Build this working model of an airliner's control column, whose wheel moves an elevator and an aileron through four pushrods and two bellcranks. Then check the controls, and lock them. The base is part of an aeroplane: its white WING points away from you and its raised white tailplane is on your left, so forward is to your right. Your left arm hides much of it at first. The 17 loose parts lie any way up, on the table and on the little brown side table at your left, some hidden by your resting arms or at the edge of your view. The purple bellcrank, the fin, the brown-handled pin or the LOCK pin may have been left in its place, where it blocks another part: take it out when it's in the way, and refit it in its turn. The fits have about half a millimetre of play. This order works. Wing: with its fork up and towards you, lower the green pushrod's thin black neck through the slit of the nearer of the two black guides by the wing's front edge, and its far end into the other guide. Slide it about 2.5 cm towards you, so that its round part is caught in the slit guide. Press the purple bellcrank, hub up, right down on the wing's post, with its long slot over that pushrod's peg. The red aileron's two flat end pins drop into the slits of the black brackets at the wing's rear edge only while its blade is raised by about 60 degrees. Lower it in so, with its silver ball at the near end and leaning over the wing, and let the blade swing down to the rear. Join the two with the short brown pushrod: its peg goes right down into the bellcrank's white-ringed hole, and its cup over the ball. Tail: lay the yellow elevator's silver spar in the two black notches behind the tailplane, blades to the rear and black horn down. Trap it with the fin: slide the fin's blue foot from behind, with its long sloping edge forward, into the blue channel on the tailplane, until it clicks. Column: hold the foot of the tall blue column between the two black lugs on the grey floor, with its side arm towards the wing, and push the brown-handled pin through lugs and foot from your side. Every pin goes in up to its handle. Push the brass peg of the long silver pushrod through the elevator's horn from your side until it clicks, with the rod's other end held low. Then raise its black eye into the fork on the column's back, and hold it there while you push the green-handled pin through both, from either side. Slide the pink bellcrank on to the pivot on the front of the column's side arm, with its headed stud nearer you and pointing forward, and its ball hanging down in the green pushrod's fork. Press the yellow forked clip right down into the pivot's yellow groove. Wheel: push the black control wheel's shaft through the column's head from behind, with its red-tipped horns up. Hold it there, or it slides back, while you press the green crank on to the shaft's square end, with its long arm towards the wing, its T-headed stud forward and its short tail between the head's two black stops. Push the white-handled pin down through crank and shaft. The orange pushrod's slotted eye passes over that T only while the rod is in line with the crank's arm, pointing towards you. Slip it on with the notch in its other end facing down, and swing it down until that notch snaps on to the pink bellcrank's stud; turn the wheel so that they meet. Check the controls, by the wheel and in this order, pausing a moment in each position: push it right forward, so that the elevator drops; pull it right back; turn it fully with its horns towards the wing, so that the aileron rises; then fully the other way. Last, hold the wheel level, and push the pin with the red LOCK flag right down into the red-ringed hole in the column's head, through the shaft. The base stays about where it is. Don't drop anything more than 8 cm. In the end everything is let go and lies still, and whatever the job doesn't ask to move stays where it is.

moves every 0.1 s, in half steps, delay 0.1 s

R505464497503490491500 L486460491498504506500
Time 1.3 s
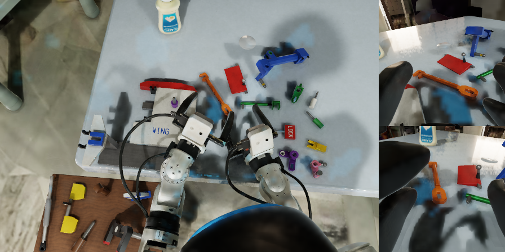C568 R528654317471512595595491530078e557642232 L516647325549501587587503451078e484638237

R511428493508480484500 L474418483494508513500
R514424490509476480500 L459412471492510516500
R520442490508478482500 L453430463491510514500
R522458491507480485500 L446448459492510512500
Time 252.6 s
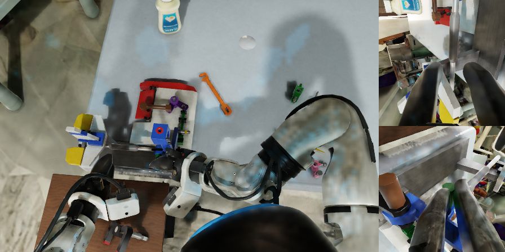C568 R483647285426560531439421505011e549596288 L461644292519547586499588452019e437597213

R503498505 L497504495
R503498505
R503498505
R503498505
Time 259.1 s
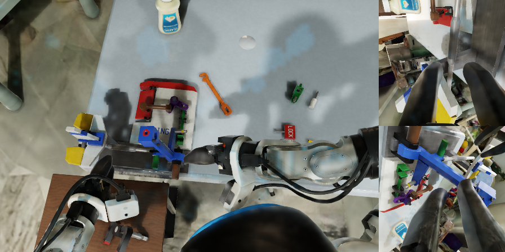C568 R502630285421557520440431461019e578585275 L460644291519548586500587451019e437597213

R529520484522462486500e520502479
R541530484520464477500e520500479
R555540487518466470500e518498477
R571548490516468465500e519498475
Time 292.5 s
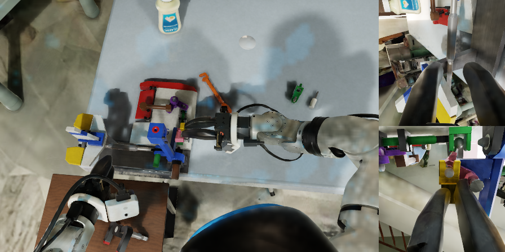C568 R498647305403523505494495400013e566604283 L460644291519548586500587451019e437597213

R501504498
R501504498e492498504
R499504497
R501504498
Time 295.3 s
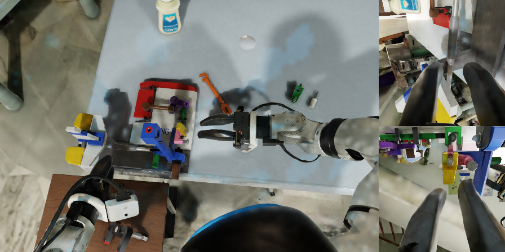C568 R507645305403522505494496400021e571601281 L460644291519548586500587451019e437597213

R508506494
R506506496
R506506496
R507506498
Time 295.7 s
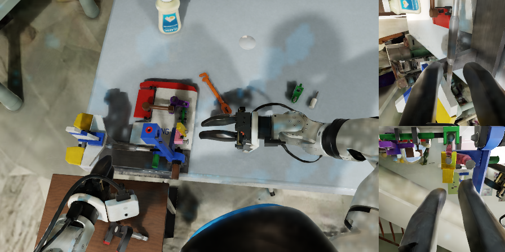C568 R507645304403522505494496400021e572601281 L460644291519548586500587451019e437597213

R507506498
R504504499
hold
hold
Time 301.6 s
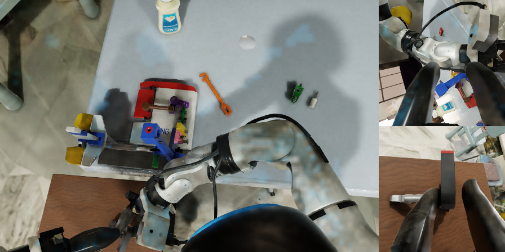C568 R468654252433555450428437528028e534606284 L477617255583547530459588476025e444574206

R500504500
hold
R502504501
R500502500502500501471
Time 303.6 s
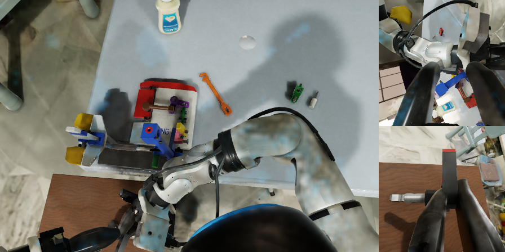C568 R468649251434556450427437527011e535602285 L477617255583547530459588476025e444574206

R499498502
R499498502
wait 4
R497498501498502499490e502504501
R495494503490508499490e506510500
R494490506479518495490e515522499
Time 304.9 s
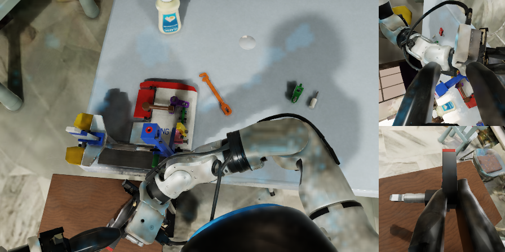C568 R466646254428549452431452554011e540608285 L477617255583547530459588476025e444574206

R520464517425538479490e549548485
R528458516418532479490e553548480
R540454513413526481490e554546476
R549448512412520487490e554542472
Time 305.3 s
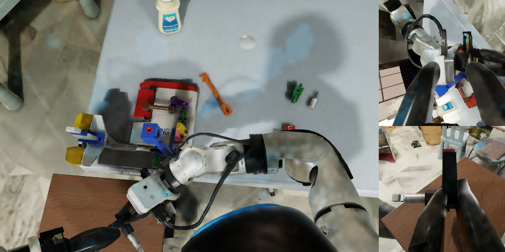C568 R470642259422537450445495583011e549617282 L477617255583547530459588476025e444574206

R556440510416514493490e555536468
R559436507420508498490e551530467
R561434508429504504490e549524468
R559438505439502507490e544518469
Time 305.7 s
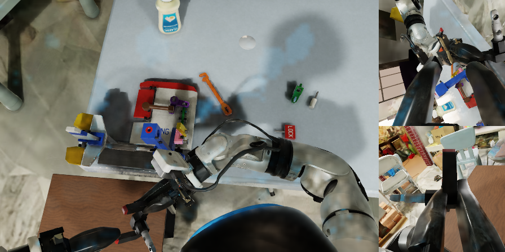C568 R479634264417515446455541580011e559624276 L477617255583547530459588476025e444574206

R554446503451500509490e537514472
R542456500461498508490e529510478
R528470497477498507490e518506485
R515484492488496504490e509504492
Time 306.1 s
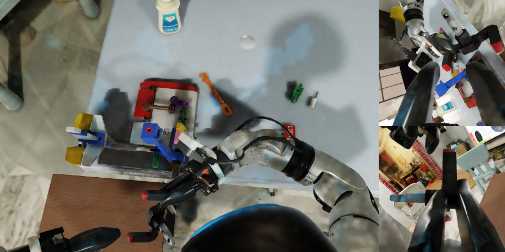C568 R488626267415496447456560566012e565626272 L477617255583547530459588476025e444574206

R507494492495496503490
R503498491
R503498492
R503500492
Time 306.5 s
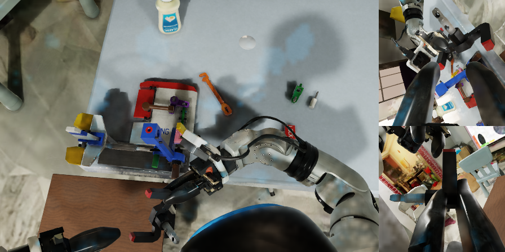C568 R489625267416494446454561565012e566626271 L477617255583547530459588476025e444574206

R503500492
R501500492
R500500494
R499500496
hold
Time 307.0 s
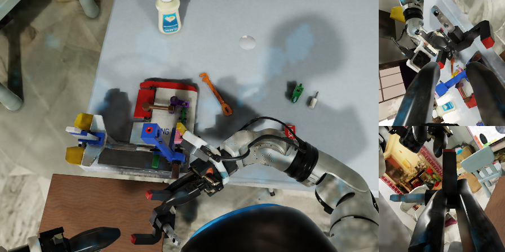C568 R489625266416493446454562564012e566627270 L477617255583547530459588476025e444574206

R503496505477504505490e497518484
R511488525432512521490e485548451
R528484554390522537490e477568418
R535492565399524538490e478556423
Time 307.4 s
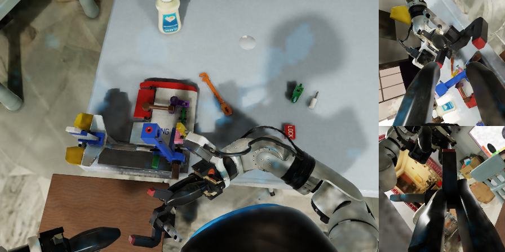C568 R490624268416473453450573547012e565631266 L477617255583547530459588476025e444574206

R527498545444516521490e488526460
R512500521481506506490
R503500503
hold
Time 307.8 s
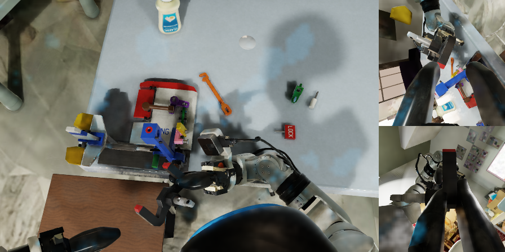C568 R494624275417450474444578527012e562637257 L477617255583547530459588476025e444574206

hold
hold
L506502502507506504500
L513506506514512509500
L527512513525522519500
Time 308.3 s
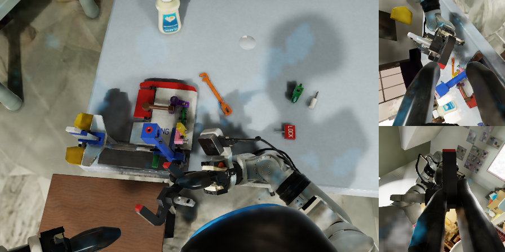C568 R495625275417450475444579526012e562637257 L478617255583548529457588478025e444574207

L537516521532528524500
L539516522532528524500
L533514520531526521500
L523510514524520517500
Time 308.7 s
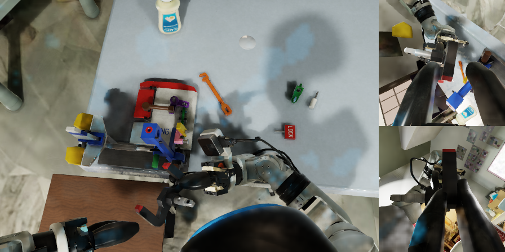C568 R494625275417450475444579526012e562637257 L484620258581553525445584500025e443577208

L516506510519516513500
L509504505512510508500
L505502504510506508500
L501500503505504504500
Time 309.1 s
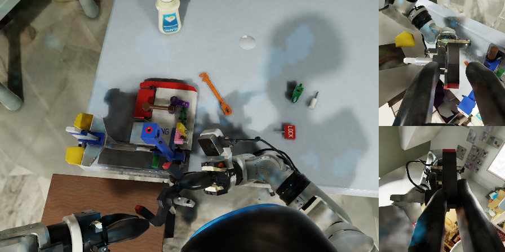C568 R494625275417450475444579526012e562637257 L486621259580556523441579513025e441579209

hold
hold
hold
hold
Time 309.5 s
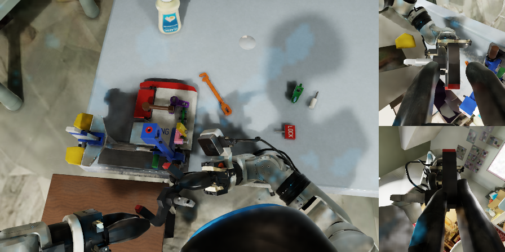C568 R494625275417450475444579526012e562637257 L486621260579556523440579515025e441579209

hold
L508506503
L515512505503498499500
L523514506
L526516505
L518510502
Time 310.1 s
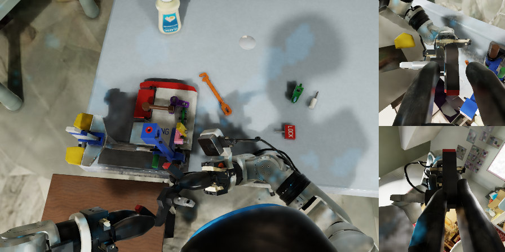C568 R494625275417450475444579526012e562637257 L488623261579557525439578517025e441580210

L516508501
L515510501
L518510502
L516510501497498497500
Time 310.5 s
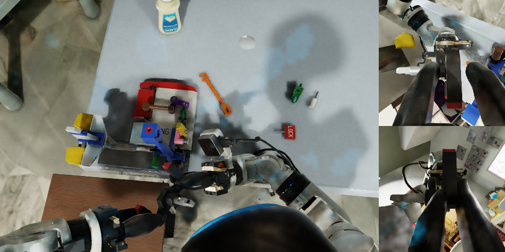C568 R494625275417450475444579526012e562637257 L491625262579556525439578517025e440582211

L516508501
L516510501
L515508499
L509504497
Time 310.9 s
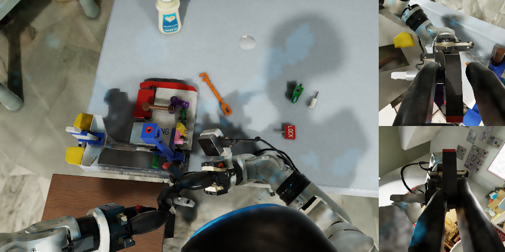C568 R494625275417450475444579526012e562637257 L493627263579556526439578516025e439584212

L506502496
L506500496
L506500496
L506500496
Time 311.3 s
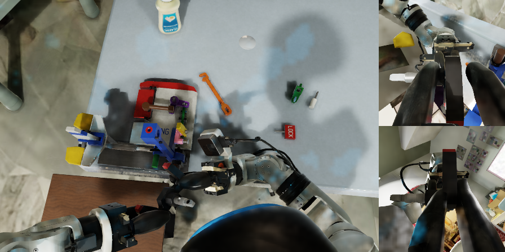C568 R494625275417450475444579526012e562637257 L493627263579556526439578516025e439585212

hold
hold
L500500500501500498475
L500500500501500498475
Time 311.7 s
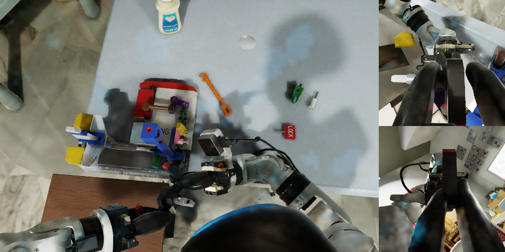C568 R494625275417450475444579526012e562637257 L494627263579555525440579515018e439585212

L500500500500500500488
L498500499502500501488
L498500499502500501488
hold
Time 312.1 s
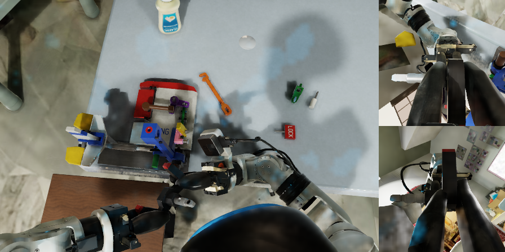C568 R495625274417450475444579526012e562637257 L494627262580555525441579515012e439585212

hold
hold
hold
R501500503502500501514
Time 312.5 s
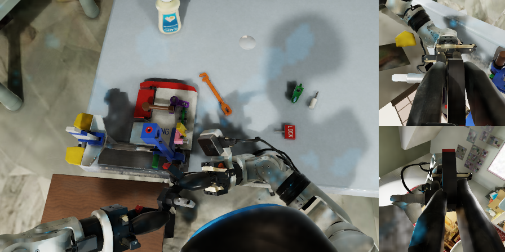C568 R494625274417450474444579526012e562637257 L494627262580555526441579516012e439585212

R502500501500500500510
R502500501500500500507
hold
hold
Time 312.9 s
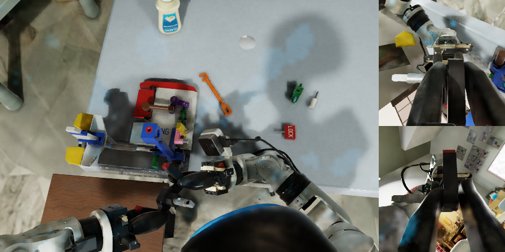C568 R495625275417450475444579526021e562637257 L494627262579555526440579516012e439585212

hold
R506504502
R511508504
R521516507
R522520510
R523520508
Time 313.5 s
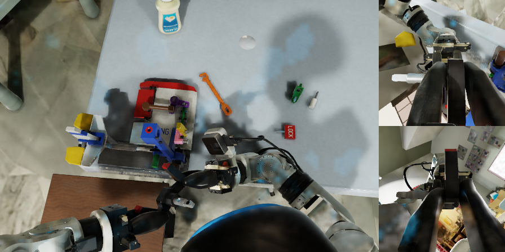C568 R497626276418449474444578526021e563637258 L494627262579555526440579516012e439585212

R513514504
R511512504
R511514504
R513516504
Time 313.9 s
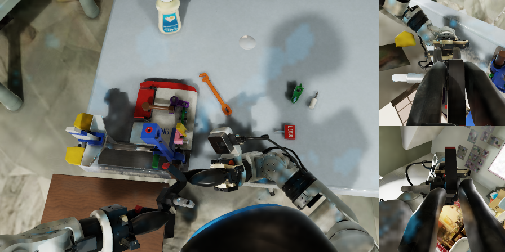C568 R500628276418449474443578525021e564636258 L494627262579555526440579516012e439585212

R513516504
R513514504
R509512505
R505508504
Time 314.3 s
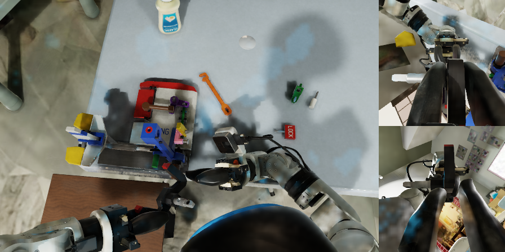C568 R502630277418449475443578525021e565635259 L494627262579555526440579516012e439585212

R502506501
R500504500
hold
hold
hold
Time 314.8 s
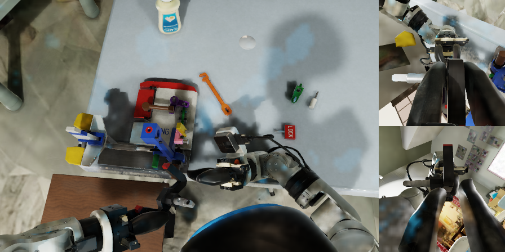C568 R503630277418449475444579525021e565635259 L494627262580555526440579516012e439585212

hold
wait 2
L499502502499500502490e499500502
L494502504501498504490e499500502
L487504508502496511490e502496501
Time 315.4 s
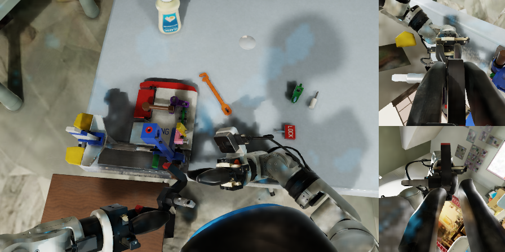C568 R503630277417450474444579526021e565635259 L494627263579555526440579516012e439584212

L478506514505494516490e503492499
L471504522508494522490e503488499
L464504524509490524490e503486499
L456508523507488528490e504486495
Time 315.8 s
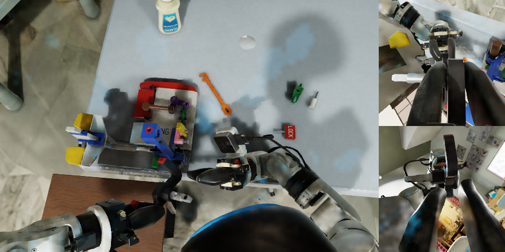C568 R503630277417450474444579526021e565635259 L491626265574561530433572519012e439584212

L449508525509484530490e505486491
L447500531513484530490e504488493
L445496532513484530490e505488491
L443490531516482529490e505490491
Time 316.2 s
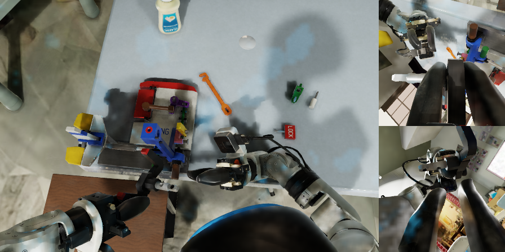C568 R503630277417450474444579526021e565635259 L483627270561569539421559517012e440581211

L443486531516482529490e504492489
L446484528514482526490e504494489
L451484528514484522490e501500490
L452486522513484519490e501502490
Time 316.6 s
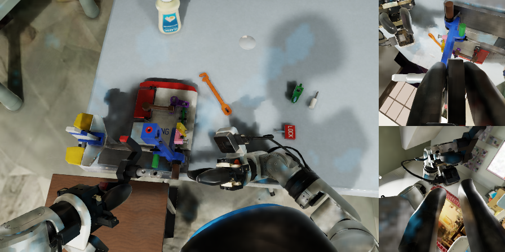C568 R503630277417450474444579526021e565635259 L475624275546573550412546514012e441580209

L458488518509484516490e501504490
L466494512507486511490e501506492
L475502506502490507490e499506496
L482506502499494504490e499506497
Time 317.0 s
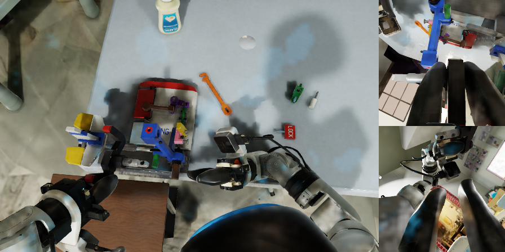C568 R503630277417450474444579526021e565635259 L470621278537573558408538512012e441580208

L485508499
L489506501
L491502503
L492500506
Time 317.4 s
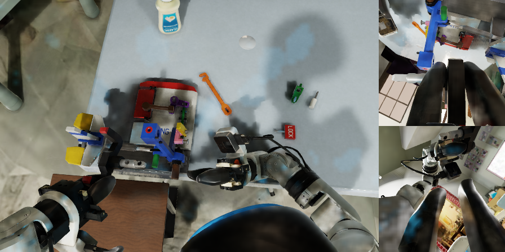C568 R503630277417450474444579526021e565635259 L469622278537573557408538510012e441580208

L492500504
L497500503
hold
L496500507502498501490e499500502
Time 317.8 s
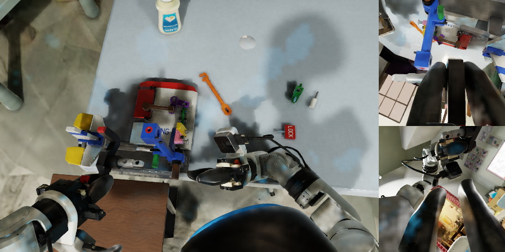C568 R503630277417450474444579526021e565635259 L468622278535574558408537509012e441580208

L486506516504496501490e497502508
L475516530504494506490e494504517
L464526538505494510490e494504525
L459528539504494512490e492502529
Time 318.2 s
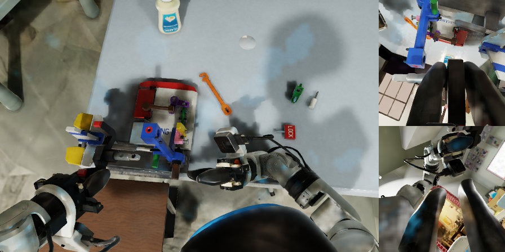C568 R503630277417450474444579526021e565635259 L465623282533573560407535508012e440580210

L459526535504494514490e496498524
L470520521502496511490e499496516
L482514509500498506490e500496506
L492512497
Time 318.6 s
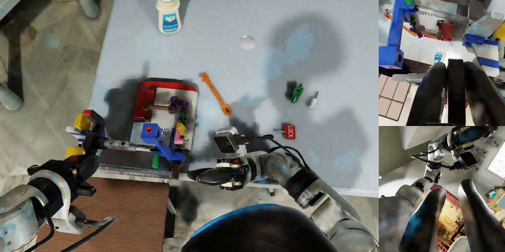C568 R503630277417450474444579526021e565635259 L459627288526573563404528507012e439581214

L499508497
hold
hold
L506506513e498500512
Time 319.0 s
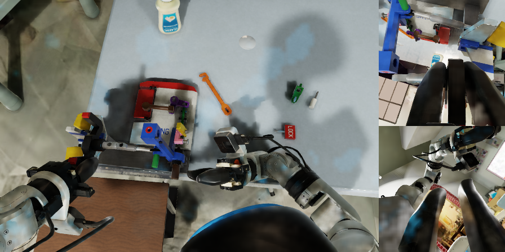C568 R503630277417450474444579526021e565635259 L458628288525574562404528506012e439581215

L520522534e497502541
L529540552e496504562
L524540546e500506557
L511522525e501504530
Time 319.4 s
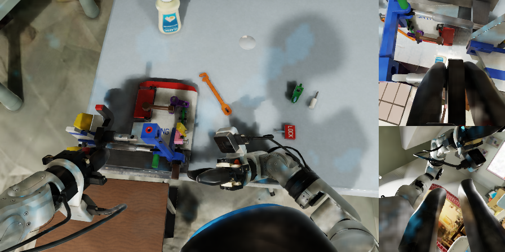C568 R503630277417450474444579526021e565635259 L463632294526574562404526509012e439581221

L499508508
hold
hold
hold
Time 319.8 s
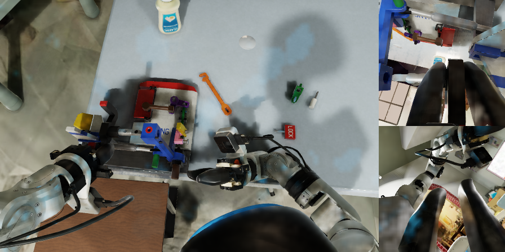C568 R503630277417450474444579526021e565635259 L463634296525574562404527507012e439581224

hold
R495500509501504496514
R490502518503508492514
R480500533503514484508
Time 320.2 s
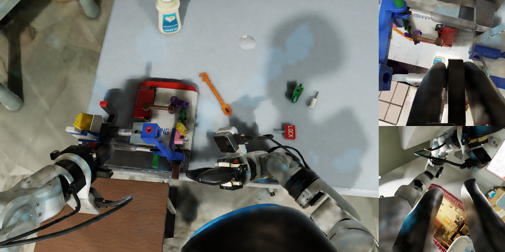C568 R502631278416451475445579527031e565635259 L463634296525574562404527506012e439581224

R476498545502518482500
R471496560505524474500
R469496574506530470500
R471492585505534466500
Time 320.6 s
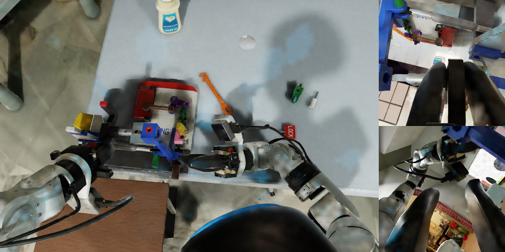C568 R498631286408465484461585535035e565634261 L463635296525574562404527506012e439581224

R475490593504536463500
R486488592503536461500
R493490589503536461500
R505490584503536461500
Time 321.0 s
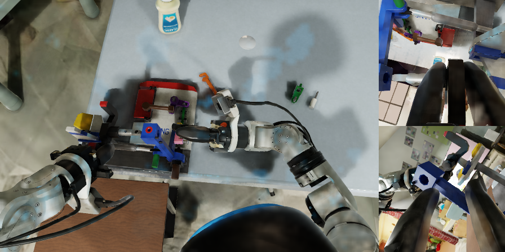C568 R494631302401489504492590543035e564632266 L463635296525574562404527506012e439581224

R512490582503536461500
R526492580501538458500
R534496579502538456500
R550502578501540452500
